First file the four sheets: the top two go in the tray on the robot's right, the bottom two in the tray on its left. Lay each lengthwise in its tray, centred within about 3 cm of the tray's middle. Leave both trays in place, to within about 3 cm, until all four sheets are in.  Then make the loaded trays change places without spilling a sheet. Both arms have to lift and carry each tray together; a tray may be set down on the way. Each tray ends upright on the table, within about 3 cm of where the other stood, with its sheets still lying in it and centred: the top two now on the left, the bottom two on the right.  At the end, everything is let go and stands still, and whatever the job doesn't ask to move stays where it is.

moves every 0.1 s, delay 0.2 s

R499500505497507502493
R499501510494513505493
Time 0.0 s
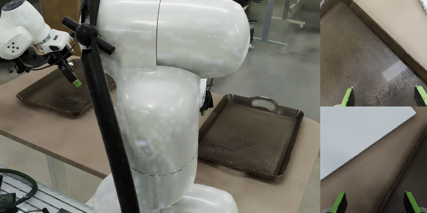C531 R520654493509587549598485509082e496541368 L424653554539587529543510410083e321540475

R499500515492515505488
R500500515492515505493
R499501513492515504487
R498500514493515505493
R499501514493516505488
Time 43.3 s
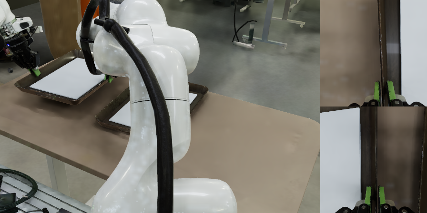C531 R450659566482594530586529459009e490574433 L380660577534594505587470460009e313541481

R498509504 L501507501
R500511503 L502508500
R500514503 L502511500
R500511504 L503509501
R501508503 L503506500
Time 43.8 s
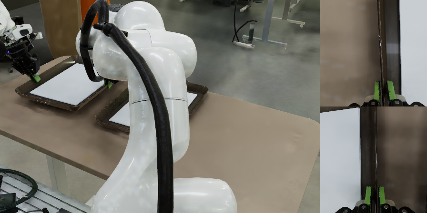C531 R449665567482594530586529459009e489577435 L379666578534594505587470460009e317541484

R500508503 L503506500
R500509503 L502507500
R500509503 L503507500
R501506502500499500518 L503503500501500500519
R500504502500499501518 L503501499500500500519
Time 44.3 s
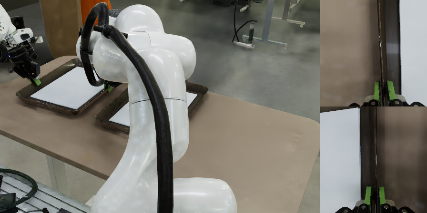C531 R449669567483594530586529459009e489579436 L379669578535594505587470460009e319541487

R500504501500500501518 L503500499500500500518
R503502502500501501510 L500500500500499500509
R503502502
R503502502
R501502501
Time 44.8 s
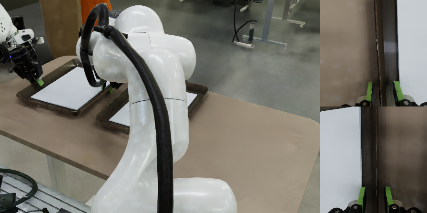C531 R449669567482594530586530459027e489579436 L380670578535594505586470459028e320541487

hold
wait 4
R509483497 L500481500
R517466494 L500462499
R524463488499499500504 L507460493499500500505
R522473485 L515474488498501501505
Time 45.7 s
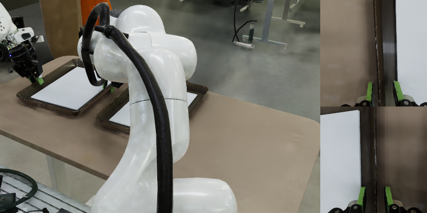C531 R451666568482593531586530459027e490578435 L380666578535594506587470460028e318541485

R524490487498500500500 L526492486
R528493487498500501500 L528495487
R531495484497499501500 L526498486
R531497483 L527500485499501501500
R529500484498500501500 L528500484
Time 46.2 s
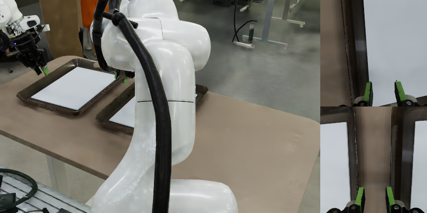C531 R465656562481594528586530459031e496569429 L390655572534594504586470459033e313541479

R528500485498500501500 L527501486498500501500
R530499485498499501500 L528501487
R529499484497499501500 L529501487499501500500
R529499484497499501500 L529501486499501500500
R529500485497499501500 L528501486
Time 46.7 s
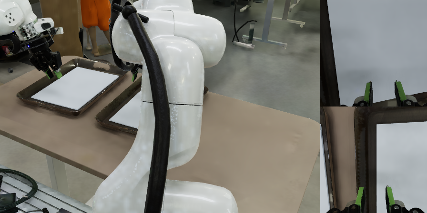C531 R481655555479595525586529459031e502563423 L404655563533594502586471459033e317541479

R530500485 L528501486498500501500
R529499485498500501500 L529501486
R529499484498500502500 L529501486498501501500
R529499484497499502500 L529501486
R530500484 L529501486
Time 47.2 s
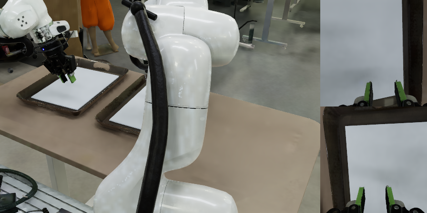C531 R497655548477595521586530458031e507560419 L418655555532595500586471459033e322540481

R529499485498500500500 L528501486499501500500
R529499485498500501500 L529501485
R530500485497499501500 L529501486498500501500
R531501485497499501500 L529501486
R529500485 L529502486498501501500
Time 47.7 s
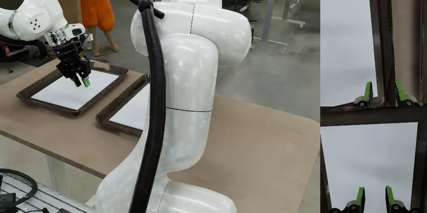C531 R513655541475595517586530458031e511558416 L432655547532595498586471458033e328541482

R515499491 L516502492
R513502491498500501500 L514504493
R513505491 L514505493
R520506491 L519506490
R512503494 L513505495
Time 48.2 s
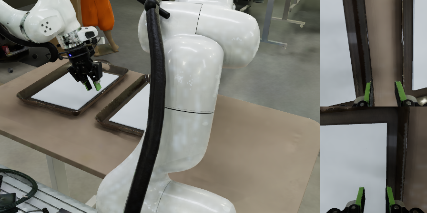C531 R524656535474596514585530457031e514558414 L442656541531595496586471458033e335542484

R505503495 L508505498
R505504495 L508504497
R509505495 L510506496
R508504496 L508505497
R505504497499500500500 L506504498
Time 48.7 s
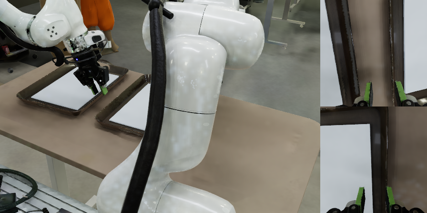C531 R530658533474596514585530457031e516558414 L448658538531595496586471458033e338542485

R505504496 L507504497
R506504496 L508505497
R506503496 L507505497
R503502497 L504502499
L502501500
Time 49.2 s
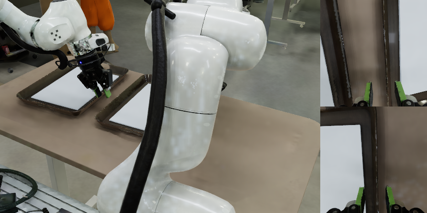C531 R533660532474596514585529457031e517558414 L450660536531595496586471458033e341543486

hold
hold
hold
hold
hold
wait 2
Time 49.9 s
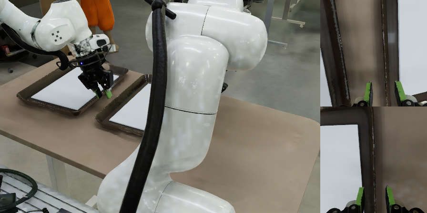C531 R534660531474596513585529457031e517559414 L451660536531595496586471458033e342543486

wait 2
R496510503 L504510498
R492520506500499500500 L508520496
R491524508 L510523496
R494519506 L509518497
R497509503500500500489 L505508498499500500488
R498507502500500500489 L503506498499500500488
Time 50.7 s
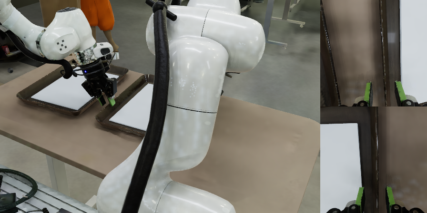C531 R530668533473596513586529458031e517561417 L454668535530595496586471458033e347545488

R499505503500500500471 L502503499500500500470
R500502502501500500479 L501501499500500500479
R500499502501500500480 L500499500500500500480
R500499501500500500490 L500499500500500500489
R499495501500500500490 L500494500500500500492
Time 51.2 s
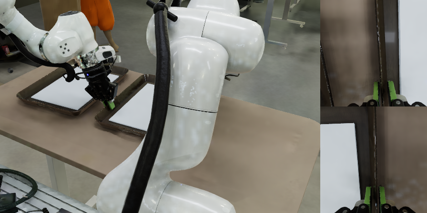C531 R530670533473596512586529458010e518562418 L455670534530595495586471458010e349546489

R499491501500500500490 L500490500500500500492
R499483501 L500482499500500500492
R499479500 L500478499
R499486500 L500485499
R499496500 L500494499
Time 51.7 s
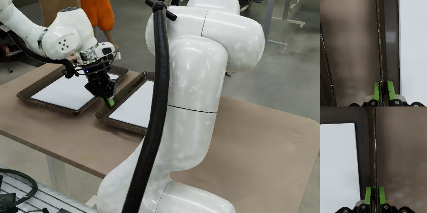C531 R530665533473596513586529458009e517561417 L455666534531595495586470458009e348545488

R499503501
R500501502
hold
hold
hold
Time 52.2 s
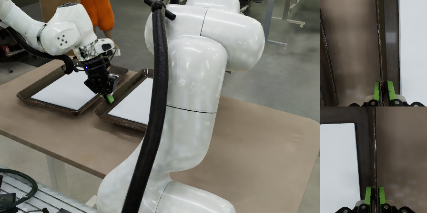C531 R530663533473596512586529458009e517560416 L455664534530595495586470458009e346545487

hold
R512499494 L513498493
R524498487 L525497487
R532498481 L533498483
R530498481 L531501485
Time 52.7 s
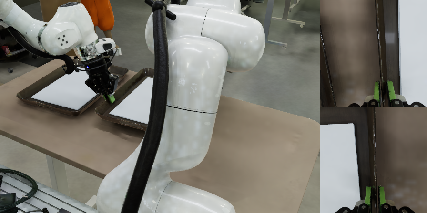C531 R533663532474596513586529458009e518560416 L457663533531595496586470458009e347545487

R527498483 L527501487
R528498482500501501490 L529501486
R529498481 L529501486500501500492
R528499482 L529502487
R528499482 L528502487
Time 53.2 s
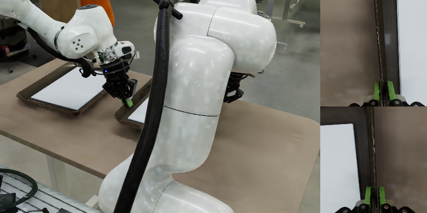C531 R548663523474596513585529457009e521558412 L473662523531595495585470457009e356548488

R528498482 L529502487
R529498481 L529501486
R528498482 L529502487
R528499482 L528502488
R528498483501500500490 L529502488500501501492
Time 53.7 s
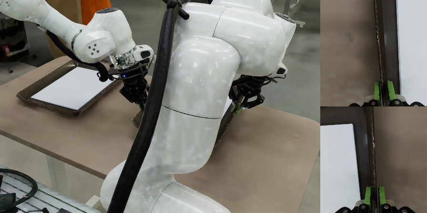C531 R563663514473596513585529456009e525557409 L489662515531595495585470457009e365553488

R528498483 L529502488
R528498483 L529502487
R528498483 L529502486
R528498483500500501490 L529502487
R528499484 L529502488
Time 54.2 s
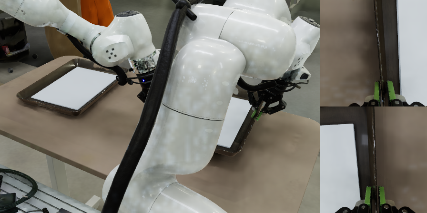C531 R578663505474596514585529456009e528558406 L504662507531595495585470456009e375560487

R529499483 L529503488
R529500483 L529504487
R529500483 L529504488
R526503485500500500490 L526507490501501501492
R522505488 L522508492
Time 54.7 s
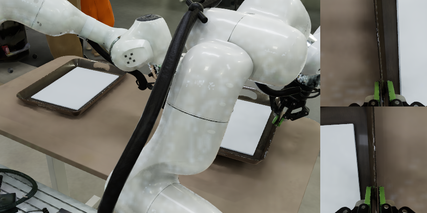C531 R593663496474596514584529455009e533560405 L519663498531595494584470456009e384570486

R517505490 L517509494
R513505492 L513509496
R509505494 L509508497
R507505495 L507509498
R506504496 L506508499
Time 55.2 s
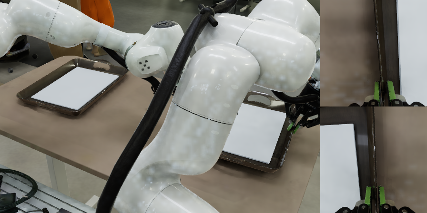C531 R603666491474596514584529455009e537562405 L528666493531595494584470455009e392580484

R504501497 L504505501
R501502498 L501506502
R501504498 L500508502
R501507498 L501510501
R502506498 L502510501
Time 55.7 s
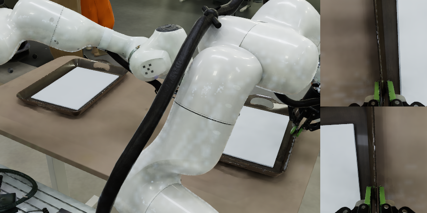C531 R605669490474596513584529455009e539563405 L530668492531595494584470455009e394583484

R501502498500500500518 L501506502500500500519
R500501498500500501518 L500503502500500500519
R500500498500500501517 L500502502500500500518
R500500498500500500509 L499502502500500500509
R501499498 L499503502
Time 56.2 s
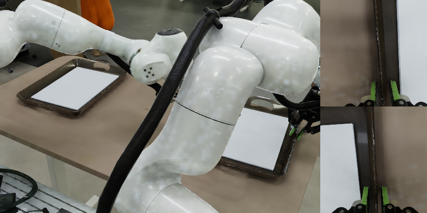C531 R605670489474596513584529455021e539564406 L531670492531595495584470455023e395584484

R500500498 L499503502
R500500498 L500502501
L500501501
hold
hold
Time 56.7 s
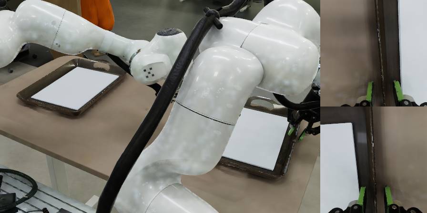C531 R606670489474596513584529455027e539564406 L531670492531595495584470455028e394584484

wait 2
R504480498500500500507 L496480502500500500507
R509460496500500500507 L492460504500500500507
R507446495500500501517 L489446504500500501517
R504449496499500501511 L491450502500500502511
R501456499499500500521 L498456500500500501521
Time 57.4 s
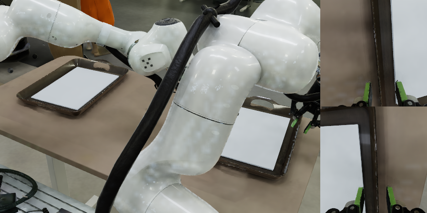C531 R608660488474596514584529455035e538562404 L530660493531595495584470455036e392581484

R501453499499500500513 L500454501500500501512
R500471498499500500512 L498471501500500501512
R501492498 L497492501
R501508500 L500507501
R502504501 L501502501
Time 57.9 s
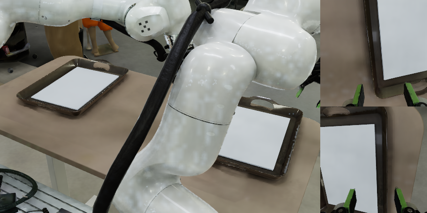C531 R608638488474596514584530455058e535558401 L528639494530595494584471455058e389575484

L500497500
hold
hold
hold
hold
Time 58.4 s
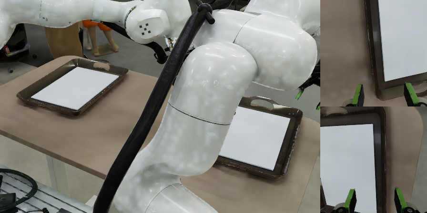C531 R608640488474596514584529455058e536559401 L529640494530595494584471455059e389576484

hold
hold
hold
hold
hold
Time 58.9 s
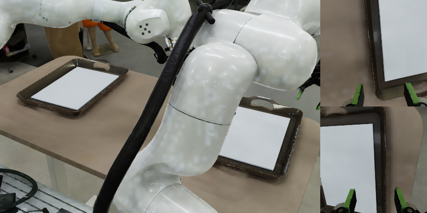C531 R608640488474596514584529455058e536559401 L528640494530595494584471455059e389576484

hold
hold
hold
hold
hold
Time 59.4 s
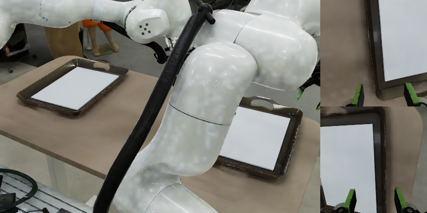C531 R608640488474596514584529455058e536559401 L528640494530595494584471455059e389576484

hold
hold
hold
hold
hold
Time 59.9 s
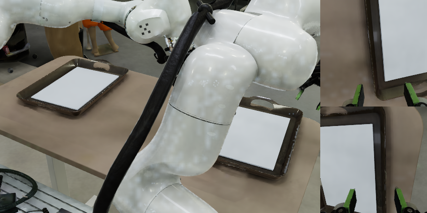C531 R608640488474596514584529455058e536559401 L528640494530595494584471455059e389576484

done
